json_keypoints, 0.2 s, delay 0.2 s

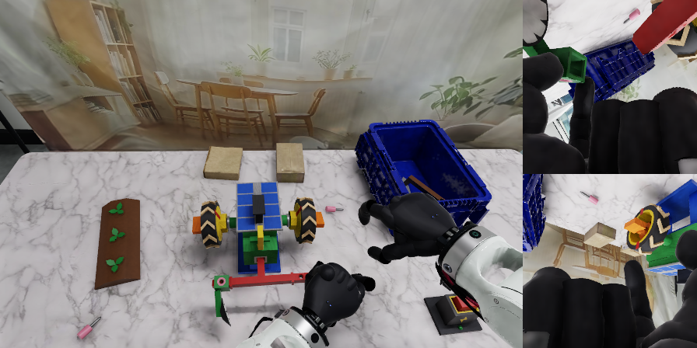R 395 -210 221, 9 54 -83, -99 -5 -14, 41, tips -24 -130 200, -11 -178 196, -30 -137 94, -13 -136 82, 2 -128 80. L 346 -167 106, 35 -33 -88, 75 -46 47, 23, tips -31 151 185, -20 171 180, -29 139 86, -18 136 76, 1 130 70. Camera 86 -10 715, 68 0 -73, -1 -100 0
{"right": {"points": [383.8, -275.4, 320.9, 425.3, -208.8, 225.1, 364.6, -211.6, 216.5], "thumb": [-23.9, -129.9, 200.5], "index": [-10.9, -177.8, 195.8], "middle": [-29.6, -137.4, 94.5], "ring": [-13.3, -136.4, 82.4], "little": [1.9, -128.4, 80.1]}, "left": {"points": [304.3, -127.7, 211.3, 361.8, -176.9, 115.8, 329.8, -157.3, 95.9], "thumb": [-30.8, 150.9, 184.7], "index": [-20.5, 170.8, 179.6], "middle": [-29.0, 138.9, 85.6], "ring": [-17.9, 135.9, 75.7], "little": [0.9, 130.2, 69.6]}}

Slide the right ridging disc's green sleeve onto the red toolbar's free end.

{"right": {"points": [383.7, -275.4, 320.8, 426.5, -208.9, 225.0, 363.4, -211.8, 216.1], "thumb": [-23.4, -130.3, 200.3], "index": [-10.5, -177.2, 195.5]}, "left": {"points": [321.7, -100.9, 218.6, 368.2, -157.4, 122.1, 339.3, -149.5, 109.0], "thumb": [-31.7, 150.1, 185.2], "index": [-20.6, 171.0, 179.7]}}
